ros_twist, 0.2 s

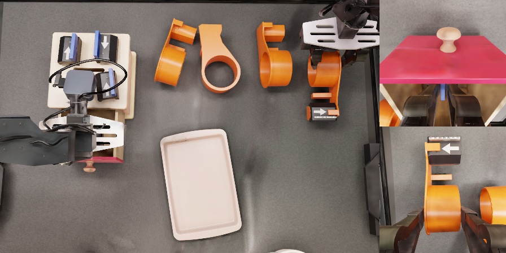R 245 -287 83, -20 -5 -98, 2 100 -6, 47. L 115 182 52, 27 0 -96, 2 100 0, 6. Camera 0 3 833, 16 -2 -99, 0 -100 2

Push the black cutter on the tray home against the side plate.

right_twist: {linear: {x: 0.019, y: 0.000, z: -0.031}, angular: {x: 0.00, y: 0.00, z: 0.02}}
right_gripper: {position: 0.003}
left_twist: {linear: {x: 0.007, y: 0.001, z: -0.027}, angular: {x: 0.01, y: 0.01, z: -0.02}}
left_gripper: {position: 0.019}
